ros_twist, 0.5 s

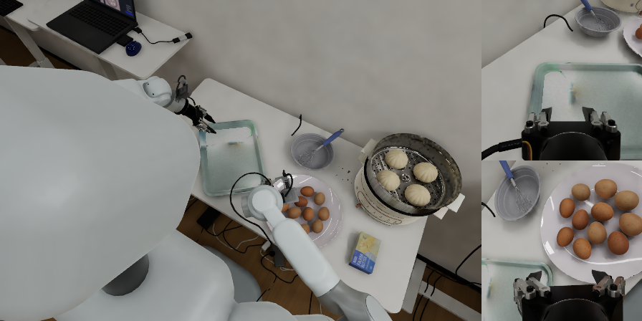R 425 -73 114, 45 8 -89, -66 -64 -39, 90. L 585 290 103, 35 -51 -79, -77 -63 6, 56. Camera 31 -186 1071, 42 26 -87, 53 -85 0

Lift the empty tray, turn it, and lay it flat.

right_twist: {linear: {x: 0.014, y: 0.137, z: -0.025}, angular: {x: 0.10, y: 0.07, z: -0.12}}
right_gripper: {position: 0.090}
left_twist: {linear: {x: 0.074, y: 0.109, z: -0.050}, angular: {x: 0.01, y: 0.00, z: -0.03}}
left_gripper: {position: 0.057}
